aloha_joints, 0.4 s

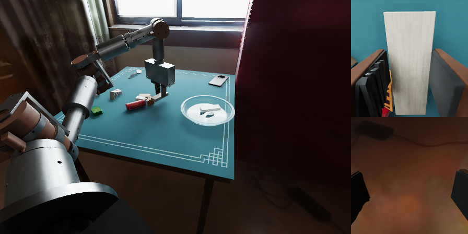R joints -102 78 112 -98 24 45 -11, 652 -465 -364, 73 -1 -69, 1 -100 3, 72. L joints -15 30 -5 -80 -96 108 -33, 631 573 56, 0 1 -100, -1 -100 -1, 30. Torso joints 155. Base. Head 41 37. Camera 133 49 439, 61 53 -59, 65 -76 -1
[-0.264, 0.521, -0.079, -1.402, -1.675, 1.886, -0.580, 0.42, -1.782, 1.362, 1.955, -1.713, 0.416, 0.787, -0.197, 1.00, 0.155, 0.000, 0.000, 0.000, 0.710, 0.649]

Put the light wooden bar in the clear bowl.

[-0.282, 0.529, -0.081, -1.389, -1.679, 1.905, -0.578, 0.30, -1.782, 1.362, 1.955, -1.713, 0.416, 0.787, -0.197, 1.00, 0.155, 0.000, 0.000, 0.000, 0.707, 0.647]
